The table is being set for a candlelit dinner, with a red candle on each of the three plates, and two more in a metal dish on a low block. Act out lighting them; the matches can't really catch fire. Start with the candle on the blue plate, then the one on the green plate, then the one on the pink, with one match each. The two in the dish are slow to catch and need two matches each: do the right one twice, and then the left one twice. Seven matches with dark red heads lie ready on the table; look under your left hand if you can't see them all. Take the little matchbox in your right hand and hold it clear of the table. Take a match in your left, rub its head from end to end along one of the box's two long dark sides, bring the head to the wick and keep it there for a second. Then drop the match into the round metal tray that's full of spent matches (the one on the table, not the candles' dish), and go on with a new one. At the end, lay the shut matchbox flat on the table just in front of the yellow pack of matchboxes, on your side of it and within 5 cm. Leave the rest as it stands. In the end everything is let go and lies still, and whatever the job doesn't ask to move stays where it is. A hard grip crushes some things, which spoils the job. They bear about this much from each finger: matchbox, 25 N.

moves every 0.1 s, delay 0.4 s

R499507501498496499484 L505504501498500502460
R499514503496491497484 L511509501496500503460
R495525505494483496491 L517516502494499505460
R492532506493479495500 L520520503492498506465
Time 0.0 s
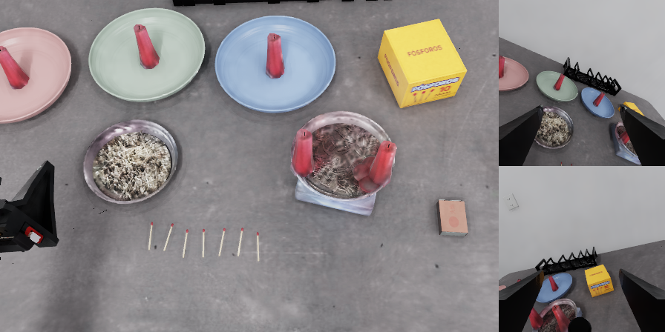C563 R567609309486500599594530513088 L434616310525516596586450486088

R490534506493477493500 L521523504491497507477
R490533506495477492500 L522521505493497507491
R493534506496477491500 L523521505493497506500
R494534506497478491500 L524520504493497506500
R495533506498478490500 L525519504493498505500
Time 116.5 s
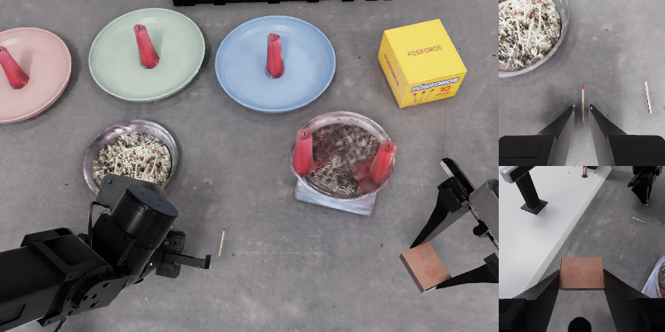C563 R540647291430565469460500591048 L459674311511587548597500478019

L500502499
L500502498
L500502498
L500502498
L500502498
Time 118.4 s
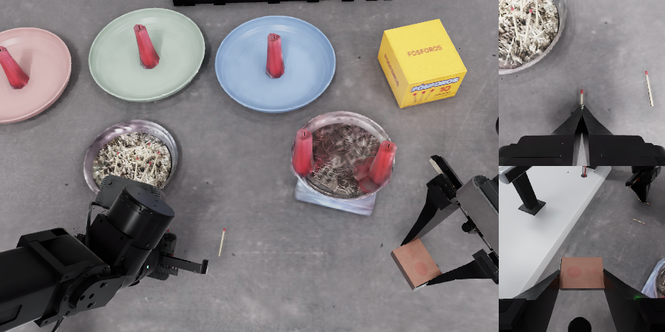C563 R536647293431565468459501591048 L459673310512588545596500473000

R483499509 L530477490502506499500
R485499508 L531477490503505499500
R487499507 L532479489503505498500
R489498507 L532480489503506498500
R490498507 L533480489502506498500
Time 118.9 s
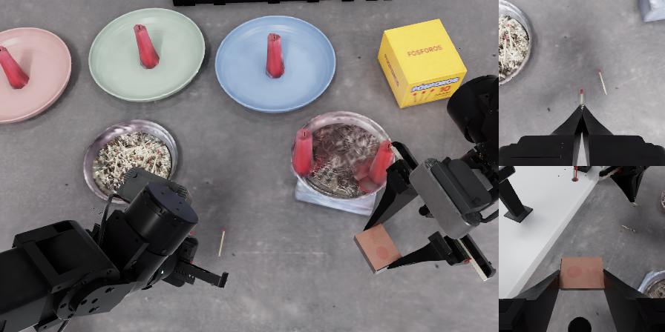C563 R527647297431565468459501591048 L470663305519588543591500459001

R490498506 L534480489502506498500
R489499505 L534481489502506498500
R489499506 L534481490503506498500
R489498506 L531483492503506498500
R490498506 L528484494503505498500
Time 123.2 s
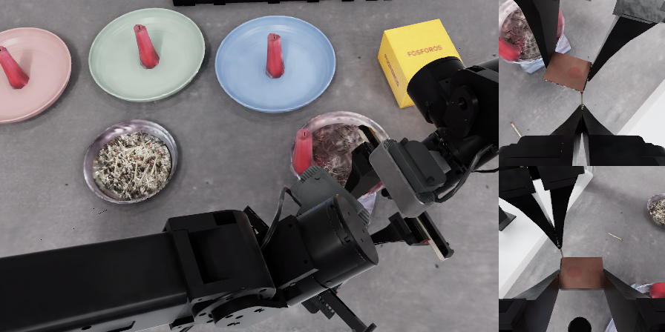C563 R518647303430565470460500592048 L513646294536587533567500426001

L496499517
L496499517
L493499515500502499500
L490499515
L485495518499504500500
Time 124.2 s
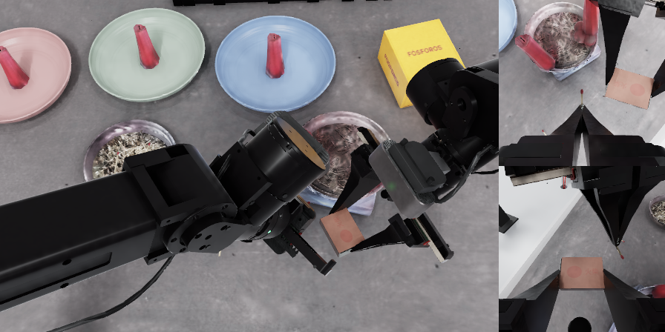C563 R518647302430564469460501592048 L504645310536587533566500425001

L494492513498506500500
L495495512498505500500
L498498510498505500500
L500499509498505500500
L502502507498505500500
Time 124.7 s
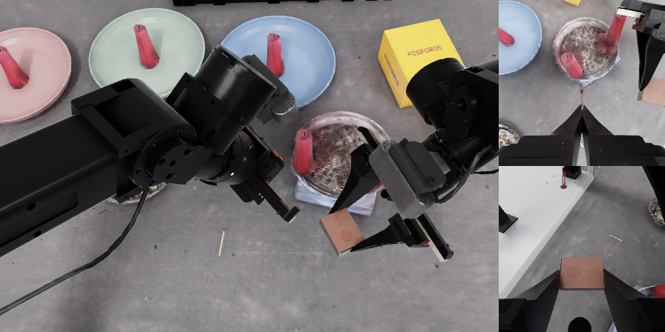C563 R517647302430564469460501592048 L497638321539587531562501421001

L503504505498505500500
L505506504498505499500
L506506503498504499500
L507506503
L508505503
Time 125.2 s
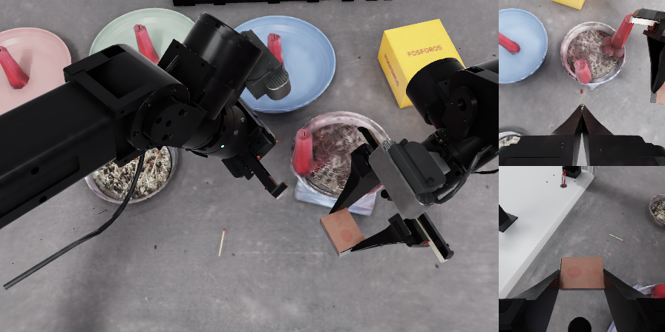C563 R518647302430565469460501592048 L496637327540587528557501418001

L507504502
L507504501
L508504502
L507504501
L505502500
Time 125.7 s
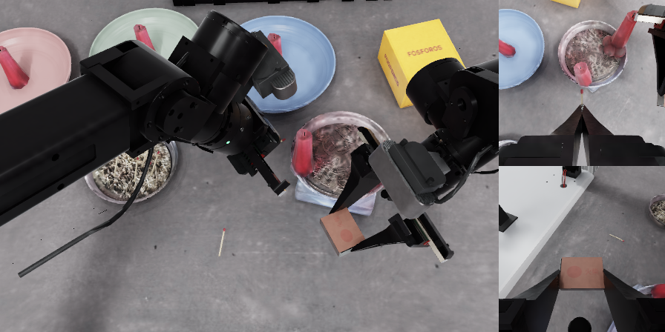C563 R518647302430565469460501592048 L498640328540588526554500416001

L503501500
L503501499
L503501499
L502501499
L502500500
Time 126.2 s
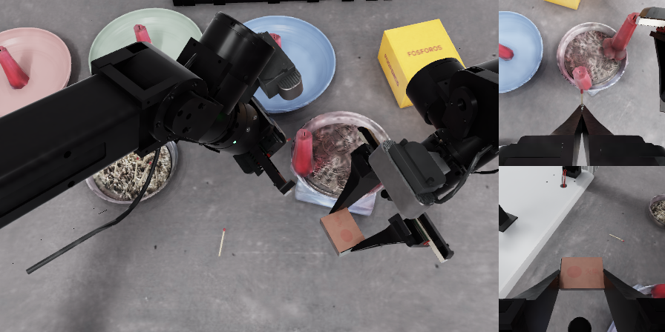C563 R518647302430565469460501592048 L499641329541588526554500416001

hold
hold
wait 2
L502501502
L505501505
L506501506
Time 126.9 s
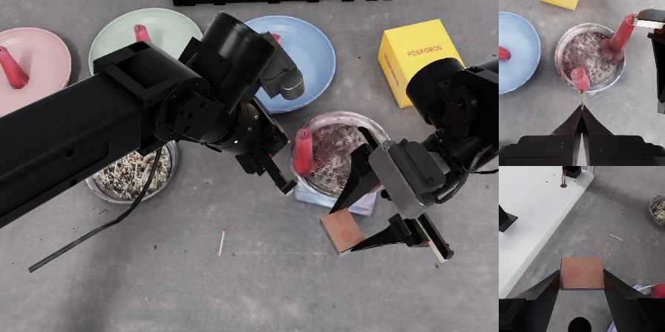C563 R518647302430565469460501592048 L500641329542587525553499415001

L505501505
L503501502
L503503502
L504503503
L503503502
L503503501
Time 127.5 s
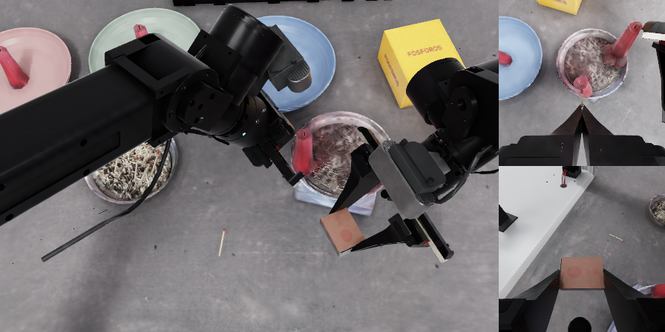C563 R518647302430565469460501592048 L502642331542587525553499415001

L503505502
L503504501
L502501500
hold
hold
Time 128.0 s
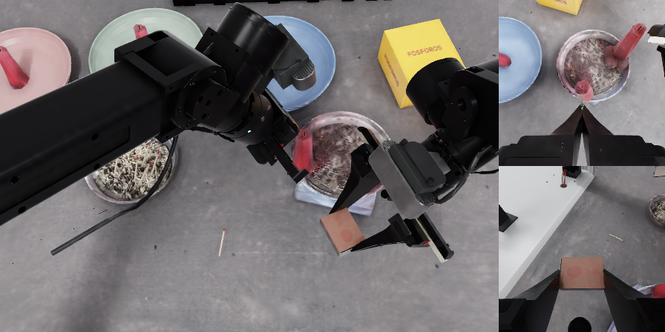C563 R518647302430565469460501592048 L503643333541587525553499415001

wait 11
L498496499500497500500
L495492498500495500500
L486492498500492500500
L478494498500491500500
L469501502500489501500
L465506504500489500500
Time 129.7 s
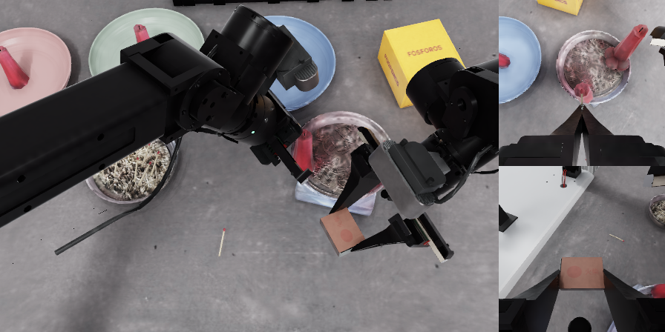C563 R518647302430565469460501592048 L504643333541587526555499416001

L464509506500489500500
L465509506501490500500
L465510507501490500500
L465510507501490499500
L465511507501490499500
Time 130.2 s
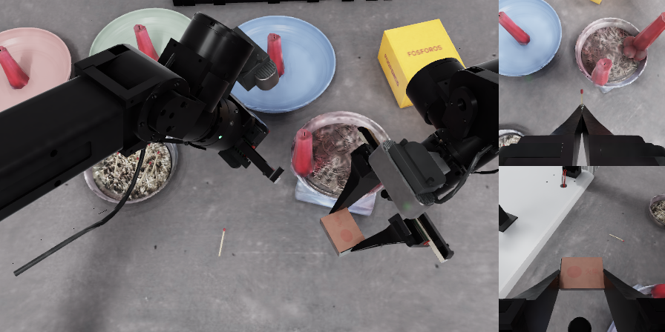C563 R518647302430565469460501592048 L492643333536588531567499425001

L466511507501490499500
L466511507501490500500
L466511506501490500500
L466512506501490500500
L466512507501490499500
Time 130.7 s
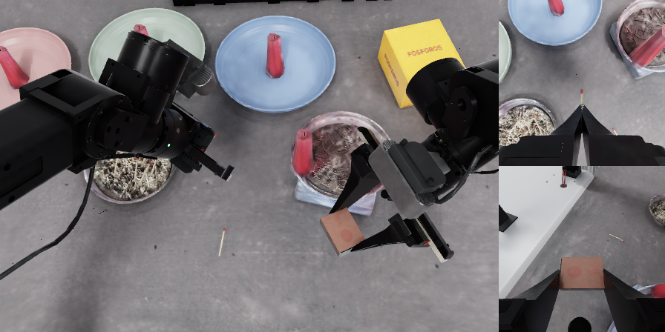C563 R518647302430565469460501592048 L474649335531588537578499437001

L469511506501490499500
L473509506501490500500
L479508505501490500500
L481507504501490500500
L483507503501490500500
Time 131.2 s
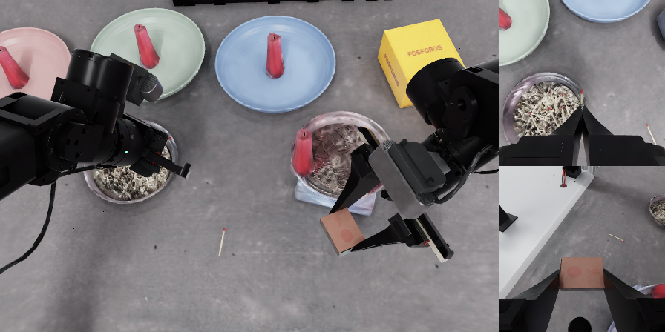C563 R518647302430565469460501592048 L458656338524588542587499452001

L485506503501489500500
L488505503501489500500
L490505502501489500500
L491506502500490500500
L492507501500492500500
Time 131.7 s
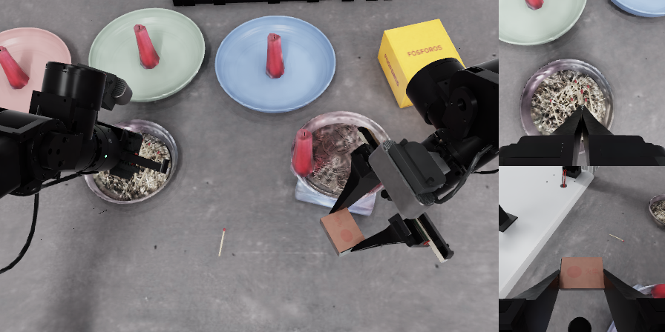C563 R518647302430565469460501592048 L449660340517588545594499466001

L494508501500495500500
L495508501
L496506501
L497506501
L498507500
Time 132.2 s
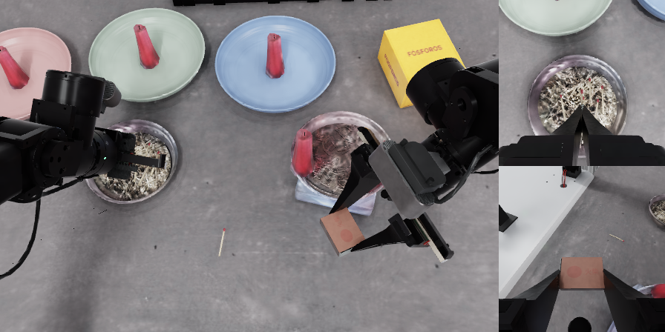C563 R518647302430565469460501592048 L445663340511587548598499479001

L498506500
L498503500
hold
hold
hold
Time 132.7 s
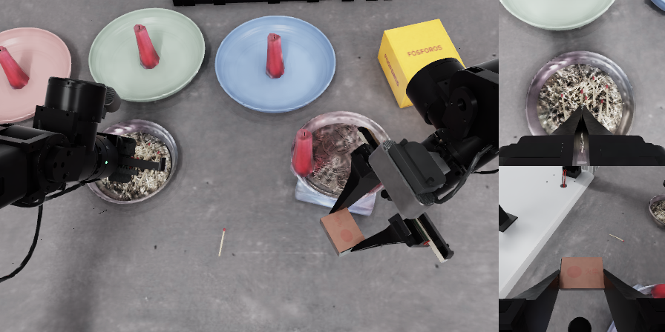C563 R518647302430565469460501592048 L444666341510587548598499480001

L499499500500500500520
L499497500500500500520
L503498496500500500514
L507498493
L514499488
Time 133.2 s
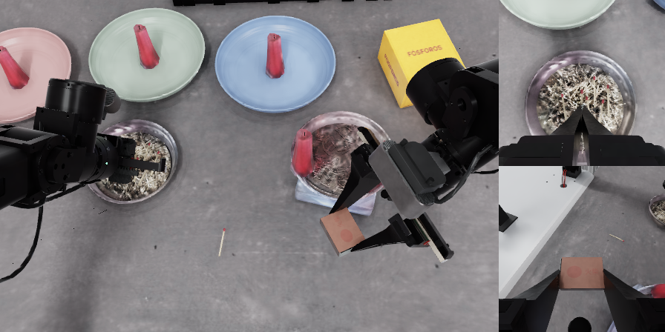C563 R518647302430565469460501592048 L444667341510587548598499481003

L517499484500499500500
L522499479
L524499477500497500500
L526500475
L526500475500497501500
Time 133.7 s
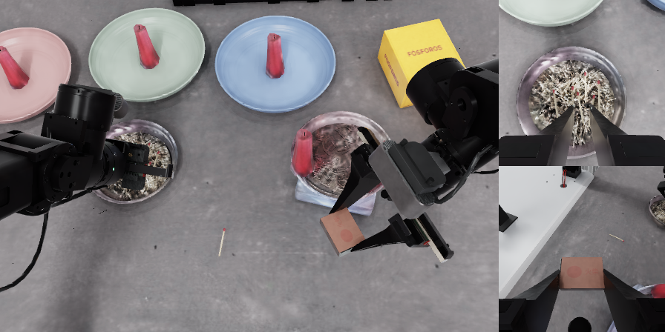C563 R518647302430565469460501592048 L448666338510587548598499480019

L525500475
L524500475500497501500
L523500476500497500500
L521501477500497500500
L517501481500497501500
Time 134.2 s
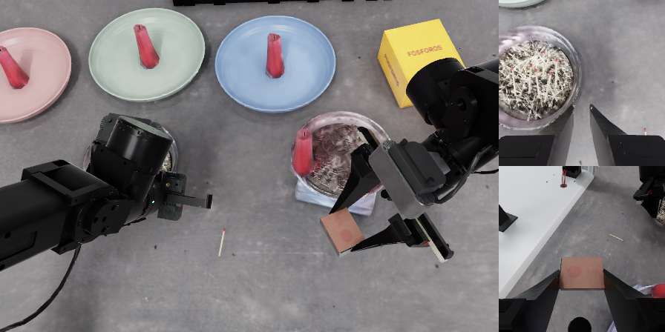C563 R518647302430565469460501592048 L461666326510587548598500480019

L514501484500497501500
L511501488500497501500
L510501490500497501500
L508501492500497501500
L507501493
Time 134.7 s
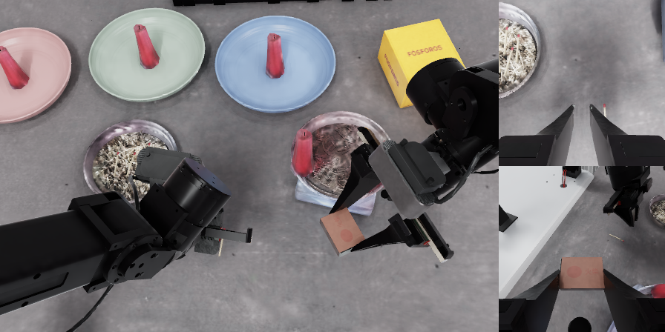C563 R518647302430565469460501592048 L473667315509587548598499482019

L505502494
L504503495
L501501498
L500502500
L500504500
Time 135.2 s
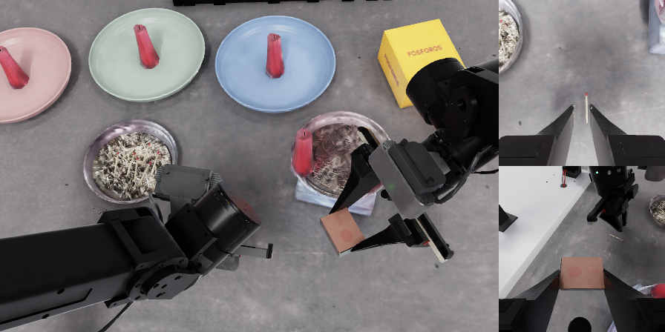C563 R518647302430565469460501592048 L478668311509587548599499484019

L501504500
L499505500
L498506501
L498505500
L498502501
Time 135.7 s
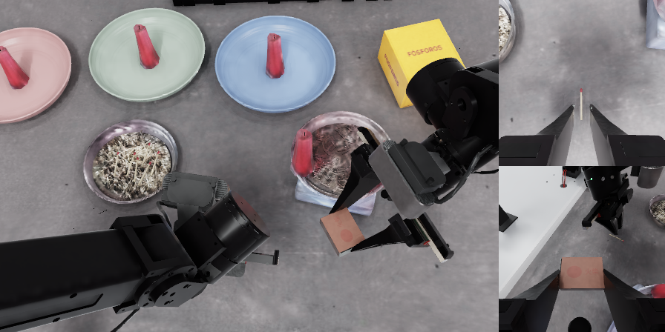C563 R518647302430565469460501592048 L479670309508588548599499484019

hold
L498500501
L497500500
L497500500
hold
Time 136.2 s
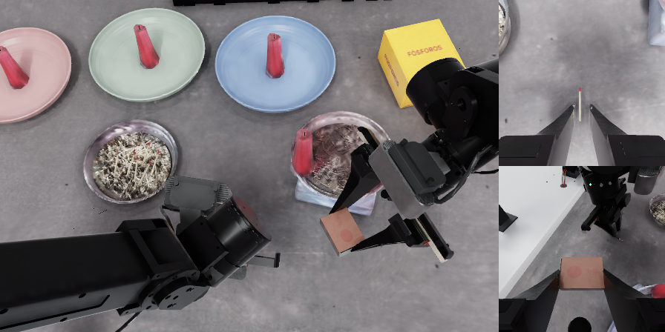C563 R518647302430565469460501592048 L480672309508587548599499484019

hold
hold
L500503500
L500506500
L500508500
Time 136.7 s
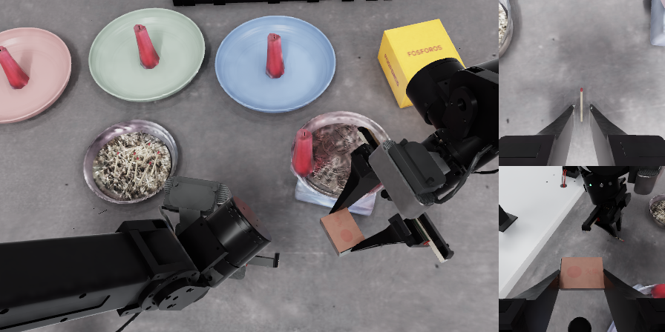C563 R518647302430565469460501592048 L479672309507587548599500485019

L501508501
L502505501
L501505501
L501506501
L501505501
L501503500
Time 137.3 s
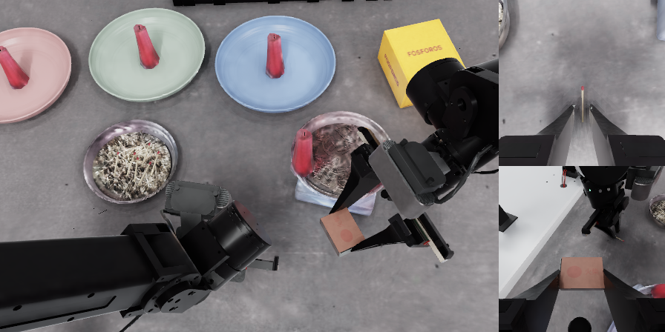C563 R518647302430565469460501592048 L479675309507587548599501485019

L500503499
L499503498
L499503498
L499503498
L499502498
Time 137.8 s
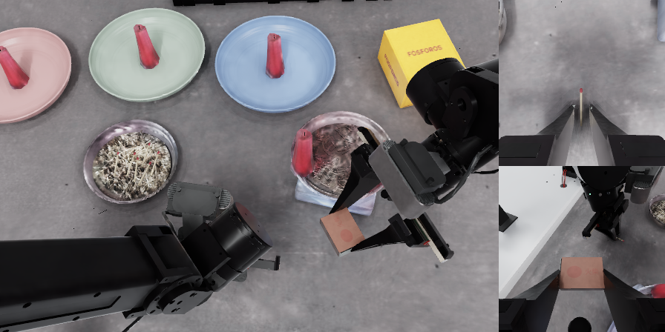C563 R518647302430565469460501592048 L479676310507587549599500485019

L499502498
L499503498
L499503498499500500481
L499503498499500500481
L498502498499500501492
L499501498
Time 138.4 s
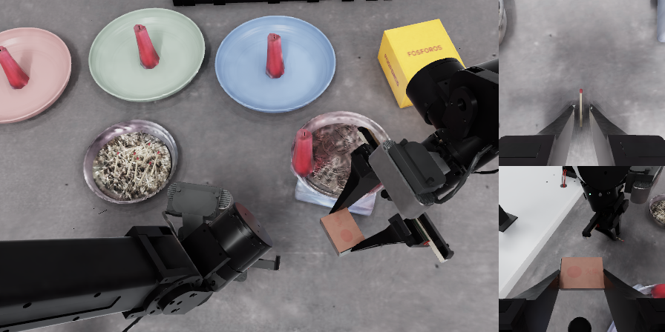C563 R518647302430565469460501592048 L479676310507586550599500485019

L499497498499503501500
L499493498499505501500
L500485498499508500500
L503477500501510499500
L510469497502511499500
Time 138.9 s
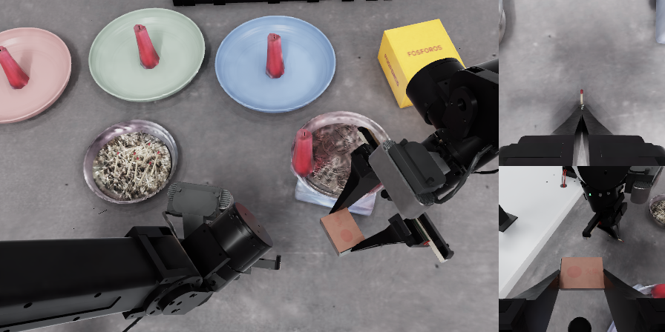C563 R518647302430565469460501592048 L480676310508586550599500485000

L516465493502511499500
L522466488502511499500
L524470485502511499500
L525473483502511499500
L526473483502510499500
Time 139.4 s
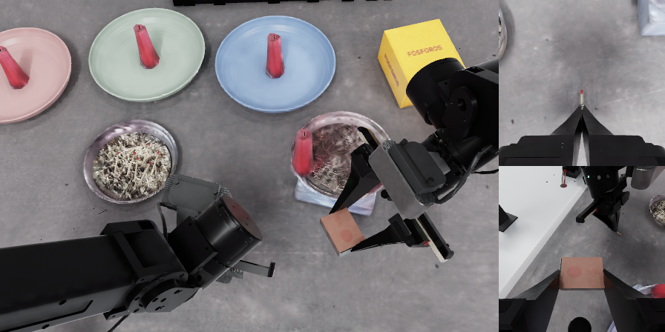C563 R518647302430565469460501592048 L480669307513588546596500473001

L527474483502510499500
L527474483502510498500
L524478486502510499500
L522480489502510499500
L520483492501510498500
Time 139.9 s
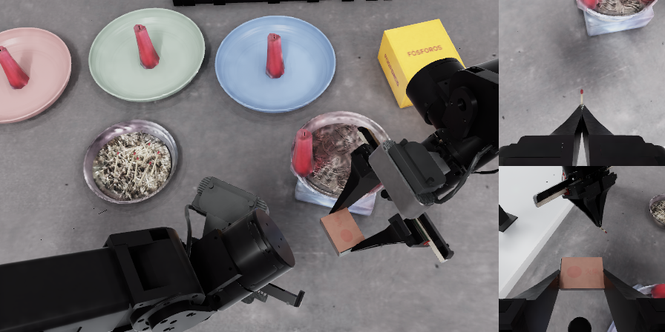C563 R518647302430565469460501592048 L491657298520588543590501456001

L519485494501510498500
L517487496502511498500
L517488497502511498500
L516489500502511498500
L515490501502511498500
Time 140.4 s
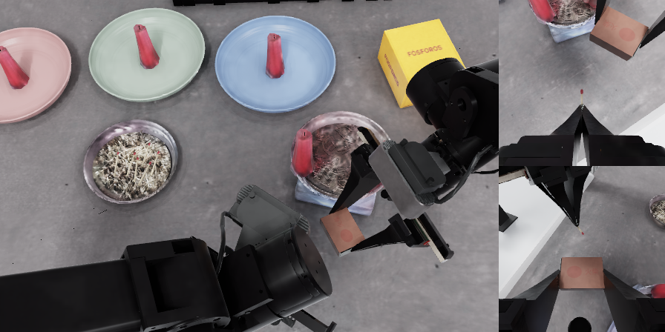C563 R518647302430565469460501592048 L500650291527588539582500442001

L514491503502510497500
L515491505502508497500
L515491506502505497500
L515491506502502496500
L512491505502501496500
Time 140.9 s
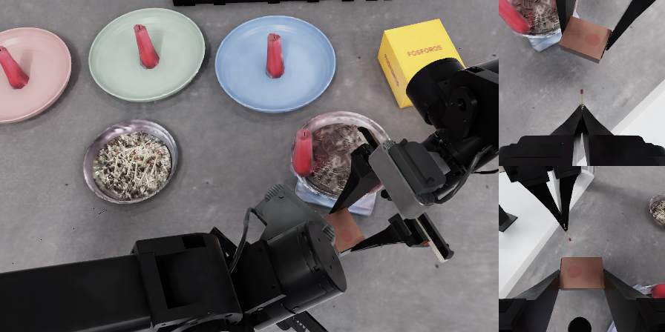C563 R518647302430565469460501592048 L505649289532589533571501430001

L512491505502500496500
L513492506502500497500
L511492506502500497500
L508492505502500497500
L507492504502500497500
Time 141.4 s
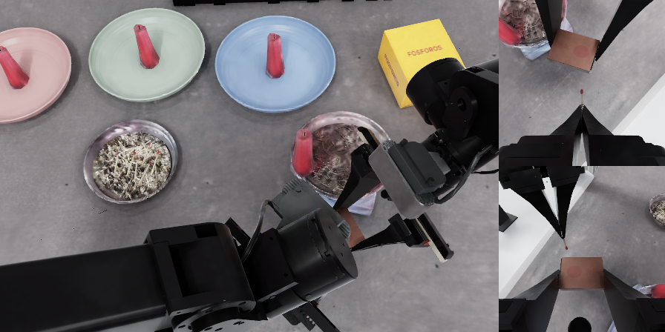C563 R518647302430565469460501592048 L508648290534589531567500426001

L506492503502500497500
L506492503502500497500
L506492503502500497500
L505493503502500497500
L503496502
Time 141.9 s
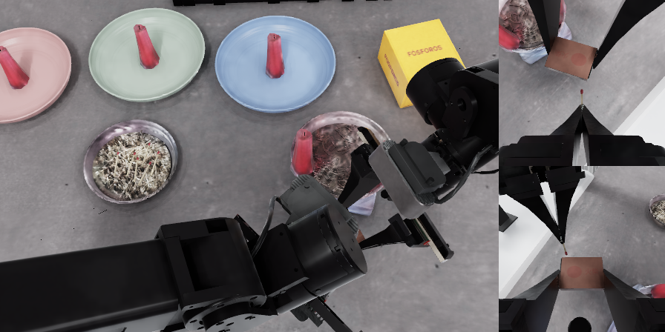C563 R518647302430565469460501592048 L510648291534589531567500426001

L501497501
hold
hold
hold
hold
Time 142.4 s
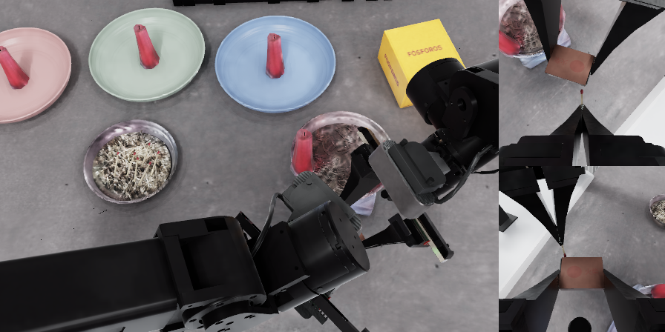C563 R518647302430565469460501592048 L511647292536588532567499426001

L504500502
L507499503
L507500503
L504501503
L500501507
L498500511
R499499499 L496500514
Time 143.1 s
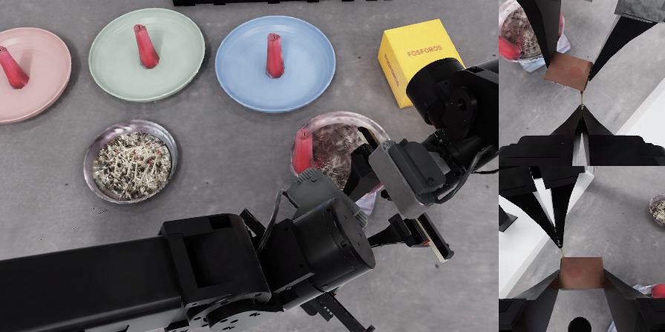C563 R518647302430565469460501592048 L513646293537587533567500426001

L495500515
L495500516
L495499516
L495499516
L496499516
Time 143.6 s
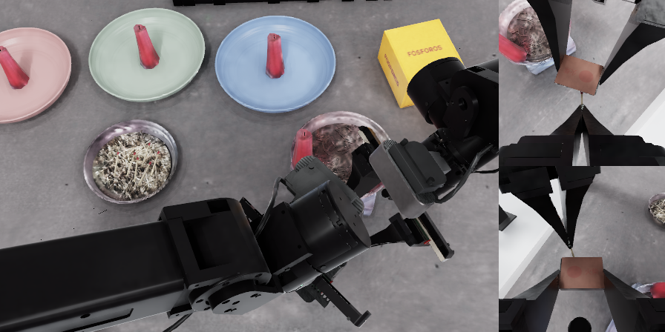C563 R518647303431565469460500592048 L511646297536587533567500426001

L493499515500502499500
L490499514
L486496519500503500500
L485494524499504500500
L487490529499505500500
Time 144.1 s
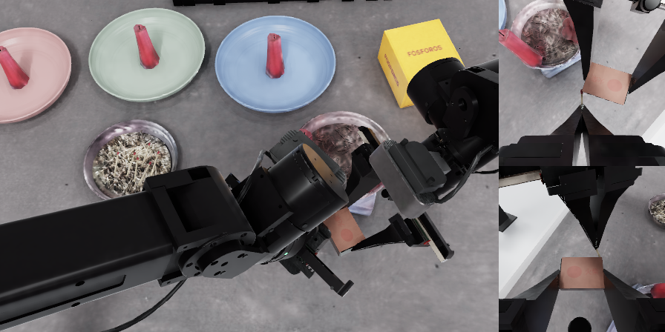C563 R518647302430565469460501592048 L508646304536588533567500426001

L490488530499506500500
L493491526498506500500
L495494521498506500500
L498496517498505500500
L499498515498505500500
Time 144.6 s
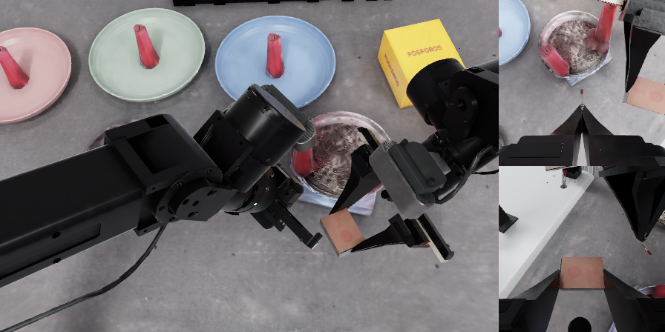C563 R518647302430564469460501592048 L502642316537587533565501424001

L501500512498505500500
L502502510498505500500
L504504507498505500500
L504506506498505500500
L505507504498504500500
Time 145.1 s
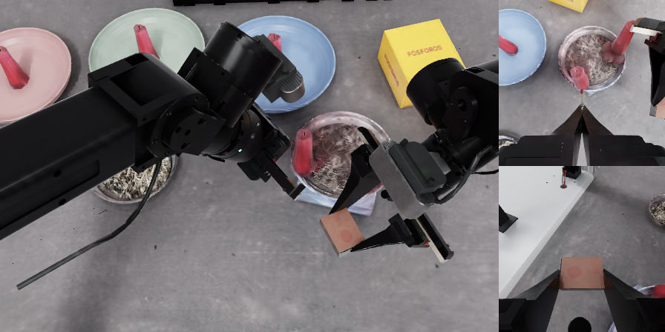C563 R518647302430564469460501592048 L500639327539587531560501420001

L506507503498503499500
L505505501498502499500
L506504501
L506505502
L506505501
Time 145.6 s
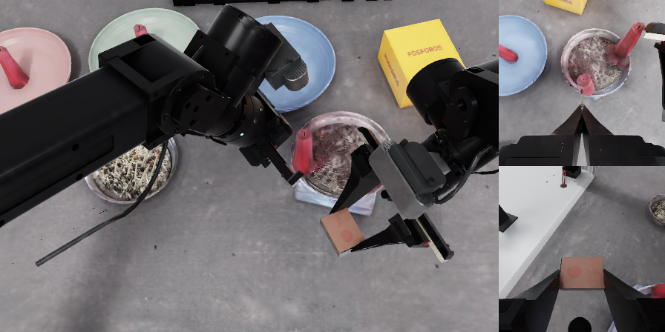C563 R518647302430565469460501592048 L501641331540587528556501417001

L506505501
L507506502
L506505502
L505503500
L504501499
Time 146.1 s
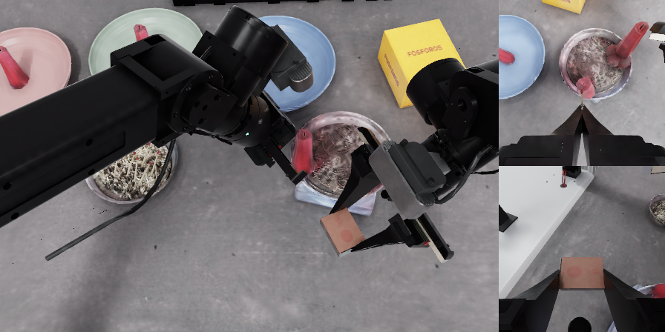C563 R518647302430565469460501592048 L502642332540587527555501416001

L503501499
L503502499
L503502499
L502501499
hold
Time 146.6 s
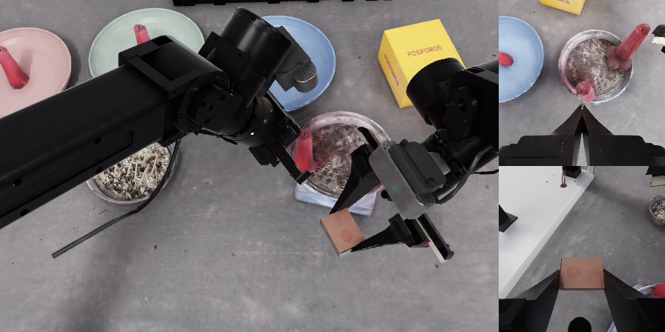C563 R518647302430565469460501592048 L503644333540587527555501416001

hold
hold
hold
hold
hold
hold
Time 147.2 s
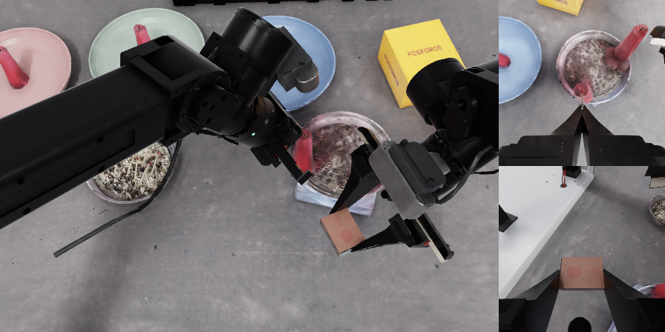C563 R518647302430565469460501592048 L504644333541587526554500416001

hold
R506501501501505500500 L498496499
R513502503501509500500 L495492498
R524503506500515500500 L486491499
R531505507499519500500 L478492500
R533505510499520500500 L470500503
R532505514499520500500 L465507504
R530506519500520501500 L464510506
R528506523500520501500 L465509507
R524506527500520501500 L466509507
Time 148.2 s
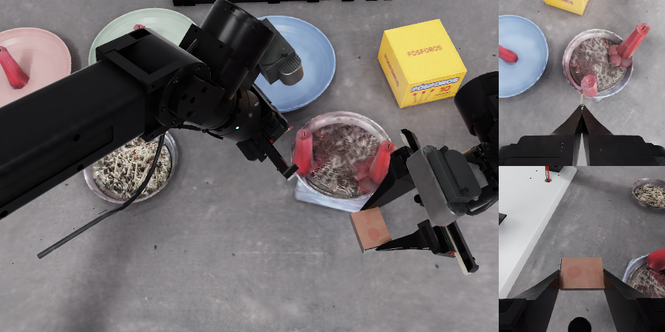C563 R528649304426565484479500598048 L499641333542587526555499417001

R522505530500521501500 L466510508
R520506533500521501500 L467510508
R519506534500521501500 L467511508
R519507535500521501500 L467511507
R519507536499521500500 L467511507
